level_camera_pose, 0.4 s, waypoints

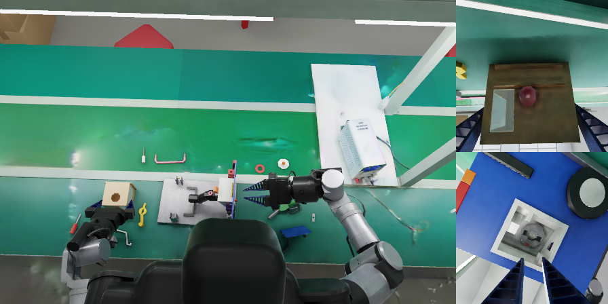R 77 1053 319, -93 36 6, 12 47 -88, 24. L -400 1176 323, 2 70 71, -100 -1 3, 103. Camera 1227, 1 91 41, 100 -1 0
R519763330407536506512547412024 L400794331502570571400499503103

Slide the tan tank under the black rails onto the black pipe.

R519763330407536507512547412023 L400795331502571571400499503049
